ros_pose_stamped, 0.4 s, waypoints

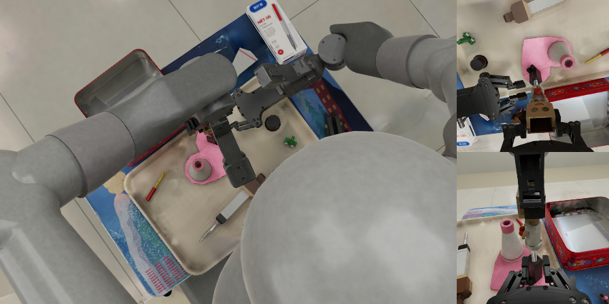R 310 -67 92, 9 96 -26, 100 -10 0, 19. L 314 -30 176, 1 0 -100, 13 99 0, 36. Camera 107 74 1241, 13 -9 -99, -59 -81 0
right_pose: {position: {x: 0.3099, y: -0.0672, z: 0.0917}, orientation: {x: -0.586, y: -0.534, z: -0.452, w: 0.409}}
right_gripper: {position: 0.0195}
left_pose: {position: {x: 0.3136, y: -0.0303, z: 0.1761}, orientation: {x: 0.066, y: 0.998, z: -0.002, w: 0.007}}
left_gripper: {position: 0.0359}

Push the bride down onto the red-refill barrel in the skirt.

right_pose: {position: {x: 0.3289, y: -0.1366, z: 0.1182}, orientation: {x: -0.572, y: -0.569, z: -0.420, w: 0.414}}
right_gripper: {position: 0.0205}
left_pose: {position: {x: 0.3142, y: -0.0298, z: 0.2280}, orientation: {x: 0.066, y: 0.998, z: -0.002, w: 0.007}}
left_gripper: {position: 0.0242}
